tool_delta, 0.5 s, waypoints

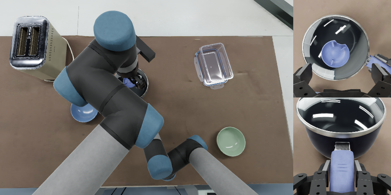R -19 676 64, -25 62 74, 94 -2 34, 31. L -55 534 173, 0 100 0, 70 0 -72, 85. Camera 757, 2 98 18, 100 -2 0

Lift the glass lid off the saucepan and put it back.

R500500500500500500469 L502487562500500500499
